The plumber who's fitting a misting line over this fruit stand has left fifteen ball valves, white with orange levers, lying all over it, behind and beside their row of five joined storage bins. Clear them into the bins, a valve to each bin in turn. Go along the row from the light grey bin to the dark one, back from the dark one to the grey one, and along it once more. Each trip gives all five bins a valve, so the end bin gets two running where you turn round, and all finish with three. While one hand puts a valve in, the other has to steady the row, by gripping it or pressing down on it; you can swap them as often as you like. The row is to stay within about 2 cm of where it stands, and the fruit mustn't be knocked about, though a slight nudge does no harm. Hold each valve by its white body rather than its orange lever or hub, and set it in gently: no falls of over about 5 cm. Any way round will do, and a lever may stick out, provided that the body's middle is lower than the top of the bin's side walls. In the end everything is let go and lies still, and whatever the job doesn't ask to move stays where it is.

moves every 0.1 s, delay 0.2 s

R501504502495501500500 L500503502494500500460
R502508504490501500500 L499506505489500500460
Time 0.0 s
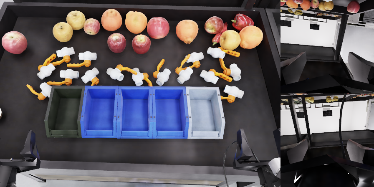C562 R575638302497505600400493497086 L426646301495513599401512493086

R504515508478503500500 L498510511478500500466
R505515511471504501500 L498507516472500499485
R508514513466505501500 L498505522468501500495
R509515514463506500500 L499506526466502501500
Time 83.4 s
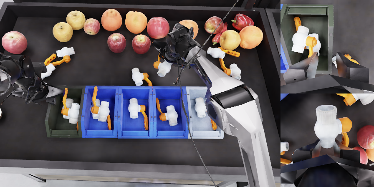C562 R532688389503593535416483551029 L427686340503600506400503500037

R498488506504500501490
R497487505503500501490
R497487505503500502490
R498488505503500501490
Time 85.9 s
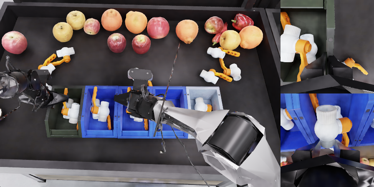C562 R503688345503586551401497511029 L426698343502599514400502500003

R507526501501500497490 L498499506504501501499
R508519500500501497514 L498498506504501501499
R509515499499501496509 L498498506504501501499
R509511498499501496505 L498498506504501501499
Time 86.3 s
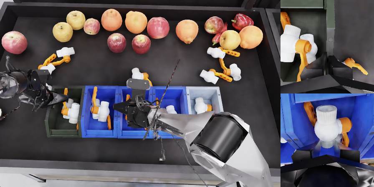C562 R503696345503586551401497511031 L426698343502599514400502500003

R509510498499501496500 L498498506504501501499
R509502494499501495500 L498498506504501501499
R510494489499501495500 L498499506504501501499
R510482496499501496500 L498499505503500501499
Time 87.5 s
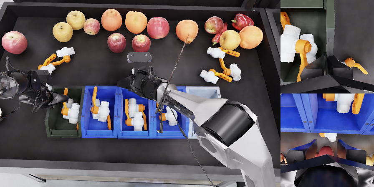C562 R506685370499583555401505491044 L426698343502599515400502500003

R505507541504488495500 L499499505
R502503523503494498500 L499499505
R499499512502497500500 L499499505
R499496506 L499499505
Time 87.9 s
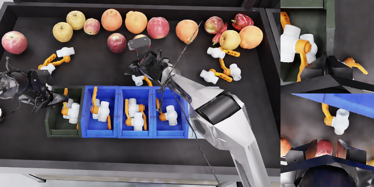C562 R508689385496582557404512476044 L426698343502599515400502500003

R500495505 L499499505
R501495505 L499499505
R501495505 L499499505
R501495505 L499499505
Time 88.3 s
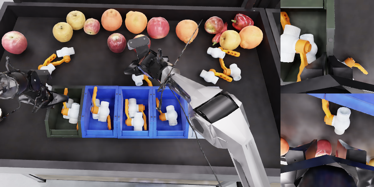C562 R507689385495582557404512475044 L426698343502599515400502500003

R501495505 L499499505
R501495505 L499499505
R501496504 L499499505
R500497503 L499499505
R499498502 L499498505
R499497502 L499499505
R499498502 L499499505
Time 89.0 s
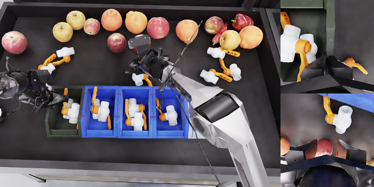C562 R508688386495582557404512475044 L426698343502599515400502500003

R499498502 L499499505
R499498501 L499499505
R499498501 L499499505
R498498501 L499499505
R499498501 L499499505
R499498501 L499499505
R499498501 L499499505
R499498501 L499499505
R499498501 L498498505
R499498501 L499499505
R499498501 L499499505
R489505501501499500500 L499499505
R479511501 L498499505
R470526503502499499500 L499499505
R467539502 L499498505
R476541507 L499499505
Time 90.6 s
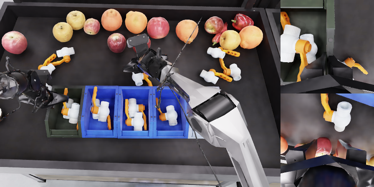C562 R504691388494580559404511475044 L426698343502599515400502500003

R488536513 L499499505
R496524514 L499499505
R501515512500500500500 L499499505
R503506507500501500470 L499498505
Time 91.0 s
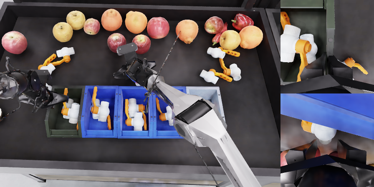C562 R497704391494580559404512474044 L426698343502599515400502500003

R502500504500501500470 L499499505
R500497502500500499483 L499499505
R500497500500500499486 L499499505
R496481505502500500486 L499499505
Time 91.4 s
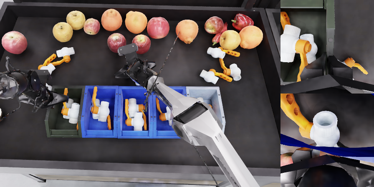C562 R497707393494580559404512474028 L426698343502599515400502500003

R491465511505499502486 L499499505
R493445509507499503490 L499499505
R496431504508498503490 L499499505
R499435500507498503490 L499499505
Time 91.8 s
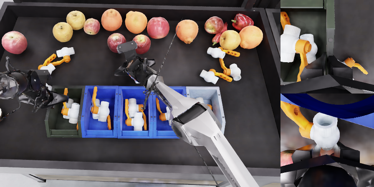C562 R496701395493579561404511474028 L426698343502599515400502500003

R499442501508498503490 L499499505
R498462502506499503490 L499499505
R499478502504499502490 L499498505
R498486502503499501490 L499499505
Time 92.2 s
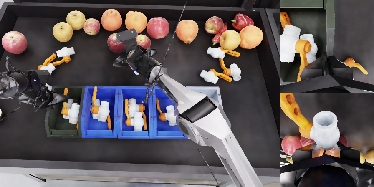C562 R496686395490576564404511473028 L426698343502599515400502500003

R498488503503500501490 L499499505
R498486504504500501490 L499499505
R498486503504500502490 L499499505
R497486503503500502490 L499499505
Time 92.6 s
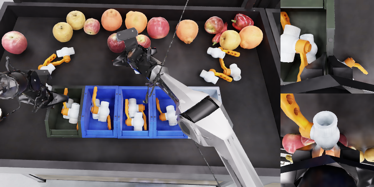C562 R496686394491576564404511473028 L426698343502599515400502500003

R497485503503499502490 L498499505
R497484504504499501490 L499499505
R497484504503499502490 L499498505
R497484504503500502490 L499499505
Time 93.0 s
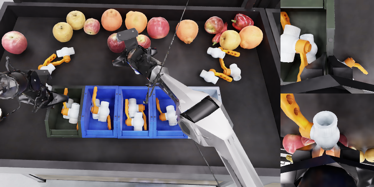C562 R497686394491576564404511474028 L426698343502599515400502500003

R497484504504500502490 L499499505
R497484504504500502490 L499499505
R497485503503499501490 L499499505
R497485503503499501490 L499499505
R497485503503499501490 L499499505
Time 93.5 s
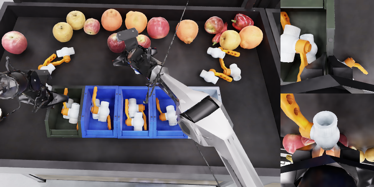C562 R497686394491576564404511474028 L426698343502599515400502500003

R497485503503499501490 L499499505
R497485503503499501490 L499499505
R497485503503500502490 L499499505
R497485503503500502490 L499499505
R497485503503500502490 L499499505
R497485503503499501490 L499498505
R497485503503499501490 L499499505
R497485503503500502490 L499499505
R497485503503500502490 L499498505
R497485503503500502490 L499499505
R497485503503499501490 L499499505
R497485503503499501490 L499499505
R497485503503500502490 L499498505
R497485503503500502490 L499499505
R501479499501501501490 L499499505
R505473494498502501490 L499499505
R519467477492506501490 L499499505
R533465461486509502490 L499499505
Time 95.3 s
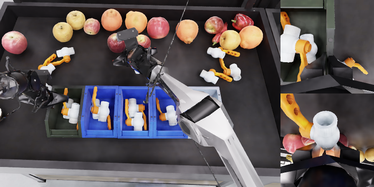C562 R497685394491577563404510474028 L426698343502599515400502500003

R546482446480514501490 L499499505
R553501437477517501490 L499499505
R555523433476518499490 L499499505
R554536431476518499490 L499499505
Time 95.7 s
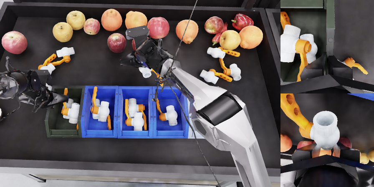C562 R510677379497587549401506485028 L426698343502599515400502500003

R548542439483513498490 L499499505
R542544447489508498490 L499499505
R524542467494504499490 L499499505
R512540483497502499490 L499499505
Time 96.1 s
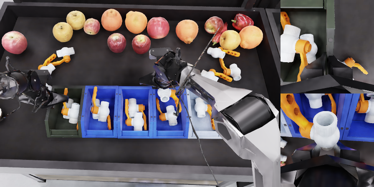C562 R527689358505595529400505499028 L426698343502599515400502500003

R505532493 L499499505
R504530494498501498490 L499499505
R506526491496501497514 L499499505
R508523488494502496512 L499499505
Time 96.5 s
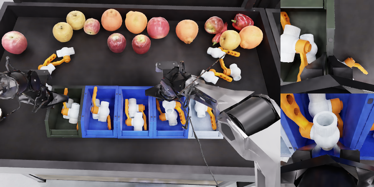C562 R528697355504595530400504500028 L426698343502599515400502500003

R508518488494501496508 L499498505
R507516488494501496500 L499499505
R506506485494501496500 L499499505
R506497481494501496500 L499499505
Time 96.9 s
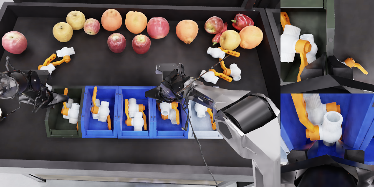C562 R528698355504595530400504500039 L426698343502599515400502500003

R516485487494502497500 L498499505
R526477494494502497500 L499499505
R546484508491510500540 L499499505
R563493520488519502540 L499499505
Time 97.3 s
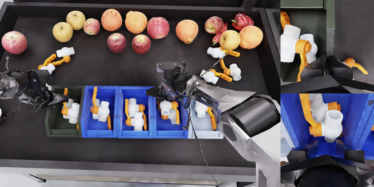C562 R531692355504595530400504501039 L426698343502599515400502500003

R572500527485529504532 L499499505
R573505528483534505512 L499499505
R569509525483534505500 L499499505
R565509522483532504500 L499499505
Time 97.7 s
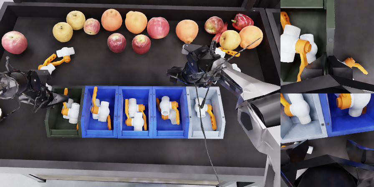C562 R552686368506597522404499528085 L426698343502599515400502500003

R550509514486523503500 L499499505
R535508506488515502500 L499499505
R516509496490508502500 L499499505
R503510490492504501500 L499499505
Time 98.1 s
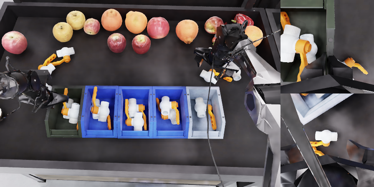C562 R573685378507599512416499555085 L426698343502599515400502500003

R497510487493501501500 L499499505
R496510487493501501500 L499498505
R496510487493501501500 L499499505
R496510487493501501500 L499499505
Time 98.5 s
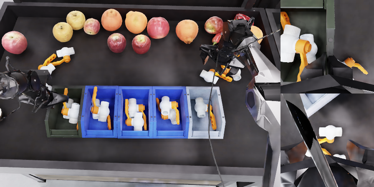C562 R574685379507599511417500556085 L426698343502599515400502500003

R496510487493501501500 L499499505
R496510487493501501500 L499499505
R496508489494501501500 L499499505
R497507490495500501500 L499499505
R497507491495500501500 L499499505
R497507491495500501500 L499499505
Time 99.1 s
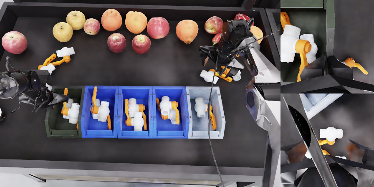C562 R574686378506599508418501557085 L426698343502599515400502500003

R497507491495501500500 L499499505
R498507491495501500500 L499499505
R497506491495501500500 L499499505
R497506492496500500500 L499499505
R498506492496500500500 L499499505
R498506492496500500500 L499499505
R497506492496500500500 L499499505
R497506492496500500500 L499499505
R498506492496500500500 L499499505
R497506492496500500500 L499499505
R497506492496500500500 L499499505
R498506492496500500500 L499499505
R498506492496500500500 L499499505
R497506492496500500500 L499499505
R498506492496500500500 L499499505
R498506492496500500500 L499499505
R497506492496500500500 L499499505
R497506492496500500500 L499499505
R498506492496500500500 L499499505
R497506492496500500500 L499499505
R498506492496500500500 L499499505
R497506492496500500500 L499499505
R498506492496500500500 L499499505
R497515497497499500500 L499499505
R495524503499499500500 L499499505
R495541510500499499500 L499499505
R494552514501498499500 L499499505
R496550511 L499499505
R498543507 L499499505
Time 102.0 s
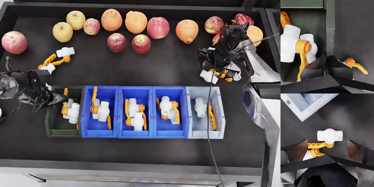C562 R574696381507599510418500557085 L426698343502599515400502500003

R499530504 L499499505
R499521502 L499499505
R499511500500500500469 L499499505
R498505499500500500469 L499499505
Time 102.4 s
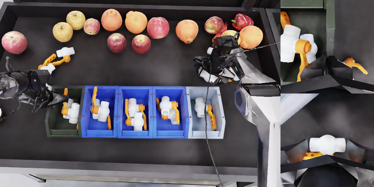C562 R574708383507599510417500556085 L426698343502599515400502500003

R498503498499500500483 L499499505
R498503497499500500485 L499499505
R499488498499500500485 L499499505
R500473499500500500485 L499499505
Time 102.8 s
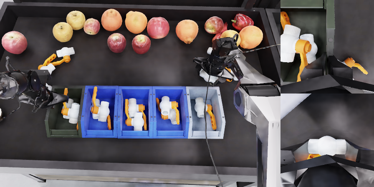C562 R573709384507599511417499556070 L426698343502599515400502500003

R499454495 L499499505
R498438492 L499499505
R497443492504499500490 L499499505
R496455492507499500490 L499499505
R496476493505499500490 L499499505
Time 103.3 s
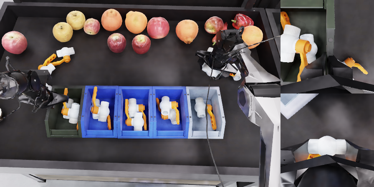C562 R574693384507599514417498556070 L426698343502599515400502500003

R497490496503499500490 L499499505
R498496498 L498499505
R497498498 L499498505
R497497499 L499499505
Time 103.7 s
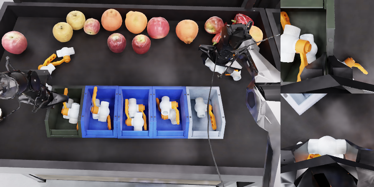C562 R574688382506598518417495556070 L426698343502599515400502500003

R497497500 L499499505
R497497500 L499499505
R498496500 L499499505
R498496500 L499498505
R497496500 L499499505
R497497500 L499499505
R497497500 L499499505
R497497500 L499499505
R497496500 L499499505
R497496500 L499499505
R498497500 L499499505
R498497500 L499499505
R499497500 L498498505
R498497500 L499499505
R498497500 L499499505
R499497500 L499499505
R499497500 L499499505
R498497500 L499499505
R498497500 L499499505
R498497500 L499499505
R494495491500503501490 L499499505
R490493482499507502490 L499499505
R480489463498521506490 L499499505
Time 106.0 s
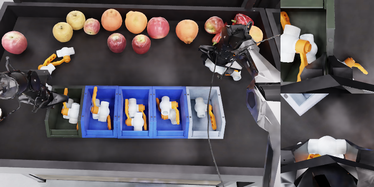C562 R574688381506598518417495556070 L426698343502599515400502500003

R473486448497533510490 L499499505
R467487436496545512490 L499499505
R465489431495552514490 L498499505
R468502437494547512490 L499499505
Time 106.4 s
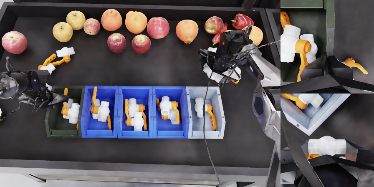C562 R567683366504599514439492579070 L426698343502599515400502500003

R472514444494539510490 L499499505
R480535460495524506490 L499499505
R486550471495514503490 L499499505
R492551483496506501490 L499499505
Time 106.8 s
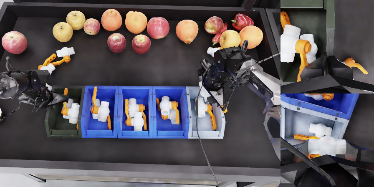C562 R558683347499599510482490598070 L426698343502599515400502500003

R496547489496503500490 L499498505
R498538491496501500490 L499499505
R499531491496500500490 L499499505
R500525489495500499514 L499499505
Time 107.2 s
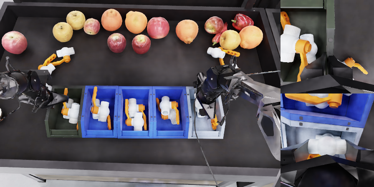C562 R556695345498599511487488599070 L426698343502599515400502500003

R500522486493500499510 L499499505
R500518486493500499506 L499499505
R500517487493500499500 L499499505
R500505486494500499500 L499499505
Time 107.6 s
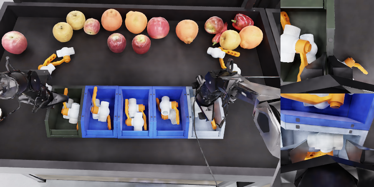C562 R556697345498599512487488599080 L426698343502599515400502500003

R501495485494500499500 L499499505
R509484496494501499500 L499499505
R517477507494501500500 L499499505
R529482531499508505460 L499499505
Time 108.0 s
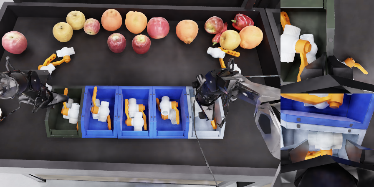C562 R556694345498599512487488598080 L426698343502599515400502500003

R539490549504516510460 L499499505
R544500560508525517474 L499498505
R544508562509529523493 L499499505
R543509565511531528500 L499499505
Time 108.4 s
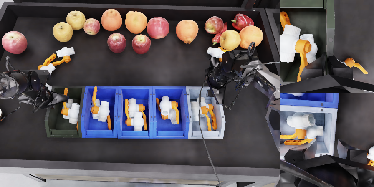C562 R568685362492598521504480598040 L426698343502599515400502500003

R541506568512532530500 L499499505
R539502567510528530500 L499499505
R536499565508524529500 L499499505
R526499549505515522500 L499499505
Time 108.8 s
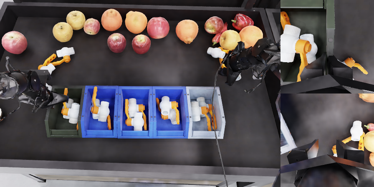C562 R583686384475588540545474585039 L426698343502599515400502500003

R516499534502509517500 L499499505
R503499517500504511500 L499499505
R496499507499502508500 L499499505
R493498501499501507500 L499499505
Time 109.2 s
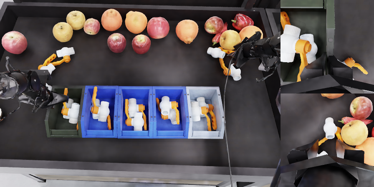C562 R593687399468581549560478577039 L426698343502599515400502500003

R493498500500501506500 L499499505
R494498500500501505500 L499498505
R494498500500501505500 L499498505
R494498500500501505500 L499499505
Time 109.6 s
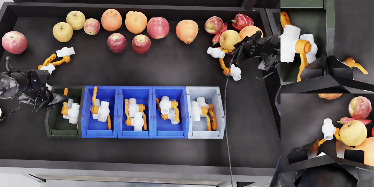C562 R592687399467581549561479576039 L426698343502599515400502500003

R494498500500501505500 L499499505
R494498500500501505500 L499499505
R494498500500501505500 L499499505
R494498500500501505500 L499498505
R495499500500500504500 L499498505
R497499499 L499499505
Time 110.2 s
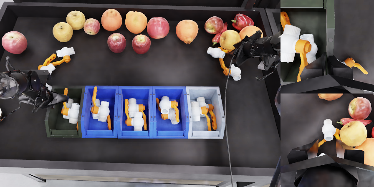C562 R591687399466580549562480576039 L426698343502599515400502500003

R498500499 L499499505
R499501498 L499499505
R499501498 L499499505
L499498505
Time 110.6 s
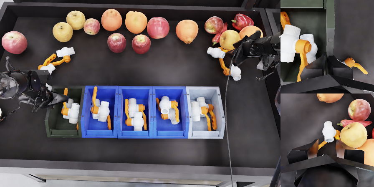C562 R591687399465579550563481576039 L426698343502599515400502500003

L499499505
L499499505
R501510503499499499500 L499499505
R503520508500499496500 L499499505
R502534516500499495500 L499499505
R501544522501499495500 L499499505
R496539524501500496500 L499499505
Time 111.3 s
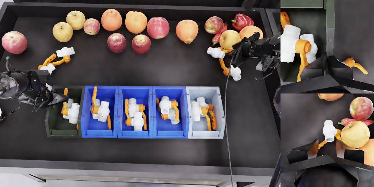C562 R592692401465580548562481576039 L426698343502599515400502500003

R491531522 L499498505
R489518519 L499498505
R490509515 L499499505
R492506508501499499475 L499499505
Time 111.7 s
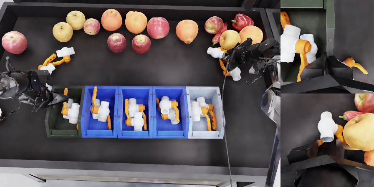C562 R591704407468581549562479576039 L426698343502599515400502500003

R494506503500499499475 L499499505
R496504501500499498486 L499499505
R496504501500499498486 L499498505
R499487503501500499487 L499499505
